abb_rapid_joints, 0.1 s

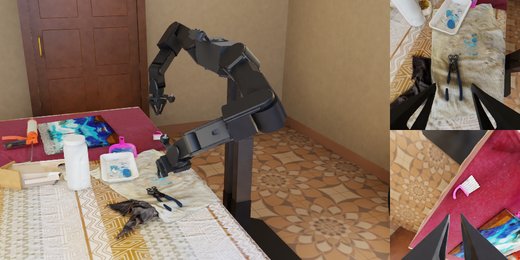R joints -50 95 94 -123 22 53 1, 256 -438 124, -1 0 -100, 82 58 -1, 21. L joints 45 -72 -75 97 47 -42 -14, 438 290 132, 16 -62 -77, -97 -26 1, 67. Torso joints 31. Base. Camera 850 1622 805, -34 -88 -34, -93 36 0
T_ROB_R: MoveAbsJ [-50.4,94.5,93.5,-122.7,22.5,53.5,1.0], vmax, fine, tool0;
T_ROB_R: g_MoveTo 21.2;
T_ROB_L: MoveAbsJ [45.2,-72.3,-75.2,96.8,46.8,-42.2,-14.2], vmax, fine, tool0;
T_ROB_L: g_MoveTo 66.8;
Set_torso [30.8];
Set_base [0.0,0.0,0.0];

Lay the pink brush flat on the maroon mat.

T_ROB_R: MoveAbsJ [-50.6,94.8,93.3,-122.9,22.5,53.5,1.0], vmax, fine, tool0;
T_ROB_R: g_MoveTo 22.8;
T_ROB_L: g_MoveTo 68.1;
